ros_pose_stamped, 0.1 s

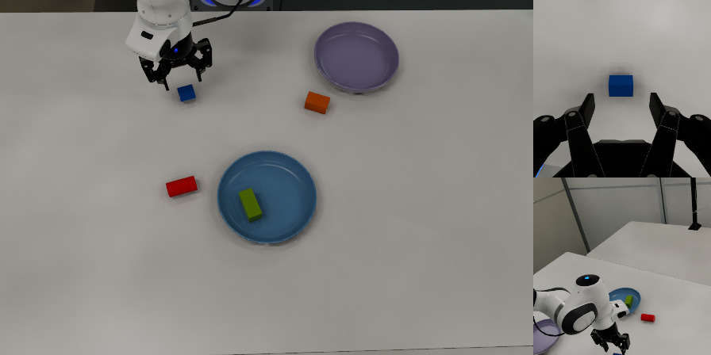R 462 -85 63, 0 0 -100, 32 -95 0, 69. Camera 1039 78 859, -40 2 -91, 0 100 2
pose: {position: {x: 0.4625, y: -0.0853, z: 0.0627}, orientation: {x: 0.986, y: 0.165, z: 0.001, w: 0.000}}
gripper: {position: 0.0687}

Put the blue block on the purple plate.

pose: {position: {x: 0.4627, y: -0.0841, z: 0.0291}, orientation: {x: 0.985, y: 0.172, z: 0.002, w: -0.001}}
gripper: {position: 0.0689}
